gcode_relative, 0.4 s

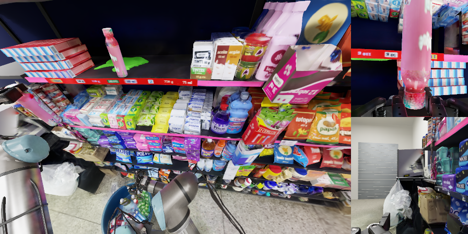R 290 432 897, 14 99 0, 99 -14 0, 87. L 331 581 1614, 97 22 -9, -22 98 1, 33. Camera 80 -16 1773, 69 16 -70, 15 -99 -8

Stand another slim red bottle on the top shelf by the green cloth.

T1 G91 G1 X0.0 Y0.0 Z0.0 A0.0 B0.0 C0.0 S87.6
T2 G91 G1 X-38.9 Y-31.9 Z29.4 A0.0 B0.0 C0.0 S0.2
